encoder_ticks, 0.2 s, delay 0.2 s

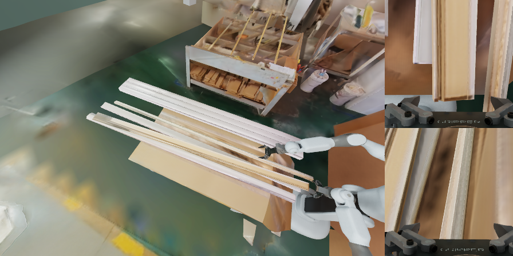R joints 20 82 -92 43 128 -30 17, 791 -73 107, 55 13 -82, 22 -98 -1, 101. L joints 14 -45 49 -118 -156 9 -71, 294 12 83, -4 -32 -95, 14 -94 31, 100. Camera 1179 606 1304, 23 -45 -86, -88 -47 1
2277,2985,998,2533,3503,1708,2241,101,2206,1540,2608,701,269,2153,1239,100

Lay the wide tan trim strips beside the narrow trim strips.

2277,2986,997,2533,3504,1708,2241,102,2219,1520,2620,741,294,2167,1262,101
